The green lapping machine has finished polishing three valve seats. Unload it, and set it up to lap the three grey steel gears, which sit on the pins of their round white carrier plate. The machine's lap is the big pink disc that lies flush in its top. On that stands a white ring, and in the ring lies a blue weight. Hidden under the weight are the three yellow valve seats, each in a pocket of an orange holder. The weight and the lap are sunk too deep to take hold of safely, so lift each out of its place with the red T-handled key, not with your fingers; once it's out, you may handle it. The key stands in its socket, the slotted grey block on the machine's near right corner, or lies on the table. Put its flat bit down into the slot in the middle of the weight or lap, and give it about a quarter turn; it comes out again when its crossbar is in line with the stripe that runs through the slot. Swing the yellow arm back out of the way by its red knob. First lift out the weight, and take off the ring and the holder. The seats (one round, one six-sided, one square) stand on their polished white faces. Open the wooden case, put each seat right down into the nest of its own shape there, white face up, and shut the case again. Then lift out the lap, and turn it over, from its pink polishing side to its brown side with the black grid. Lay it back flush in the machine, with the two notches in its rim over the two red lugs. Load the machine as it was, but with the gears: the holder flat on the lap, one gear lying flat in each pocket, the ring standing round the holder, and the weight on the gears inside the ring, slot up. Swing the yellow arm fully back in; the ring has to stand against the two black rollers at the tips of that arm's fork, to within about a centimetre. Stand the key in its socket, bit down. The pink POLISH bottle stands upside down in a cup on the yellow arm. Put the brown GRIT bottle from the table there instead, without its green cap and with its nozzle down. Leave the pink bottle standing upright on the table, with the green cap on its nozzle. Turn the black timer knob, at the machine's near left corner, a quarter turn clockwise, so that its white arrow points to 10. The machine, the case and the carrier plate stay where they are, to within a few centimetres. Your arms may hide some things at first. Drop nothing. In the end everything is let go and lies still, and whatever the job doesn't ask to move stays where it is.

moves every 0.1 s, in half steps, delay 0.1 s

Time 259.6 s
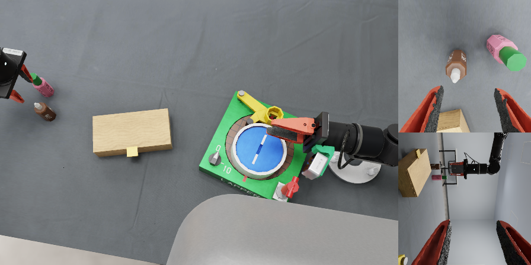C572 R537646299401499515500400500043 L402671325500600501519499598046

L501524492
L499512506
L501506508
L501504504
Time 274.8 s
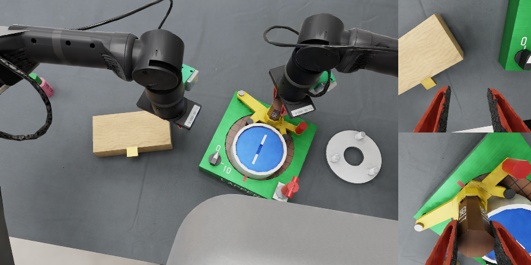C572 R545661314501600500532500405030 L487655303501600500590499457033

R500510502
R500512500
R498510500
R498504500
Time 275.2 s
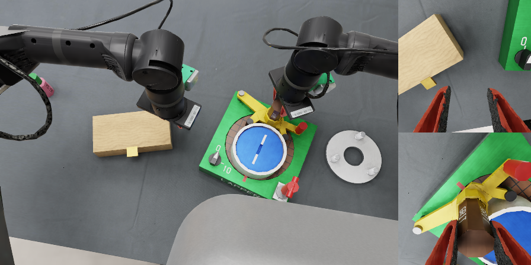C572 R545662314501600500532500405030 L487655303501600500590499457033

hold
hold
R498504500 L519504491
R498508500 L535508482
R498512498 L565518464
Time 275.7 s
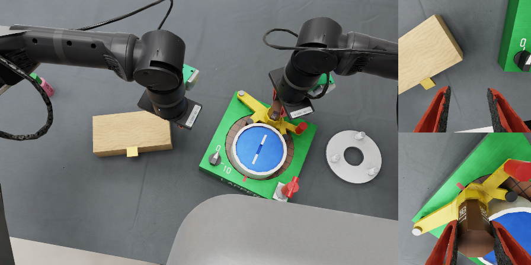C572 R545663314501600500531500405030 L489656303501600501591499458033

R500514498 L586528455
R498514498 L600542444
R498514500 L604550443
R498510500 L576554458
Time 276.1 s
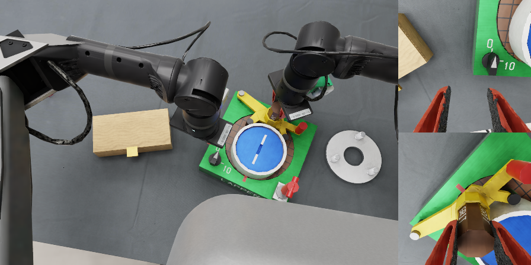C572 R545666314501600500531500405030 L508664293501600501590499456033

R498508500 L547554476
R498504500500498500518 L513538494
R498502500500498500518 L494522503
R500502498500500500512 L491510508
